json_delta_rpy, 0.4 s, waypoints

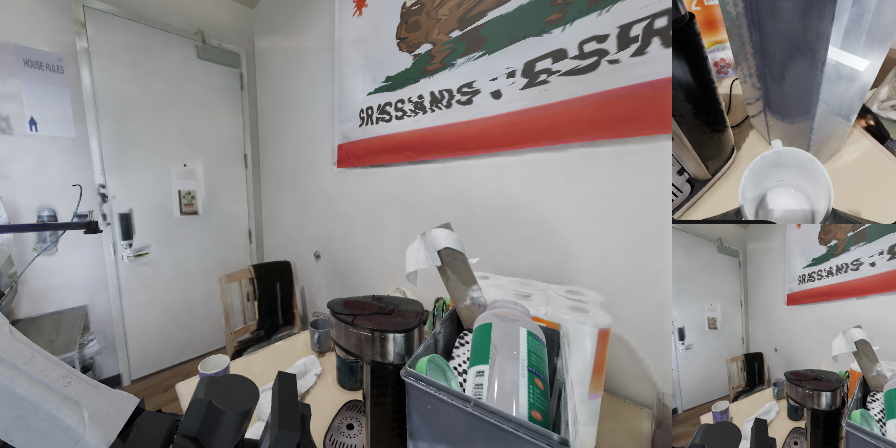R 452 -225 145, 83 -42 -37, -45 -89 0, 70. Camera 276 -463 562, 62 77 -13, 78 -63 -1

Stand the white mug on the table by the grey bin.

{"arm": {"position": {"x": -20.8, "y": -44.9, "z": -28.2}, "rotation": {"roll": 0.6, "pitch": 0.5, "yaw": -3.5}, "grip": 0.39}}
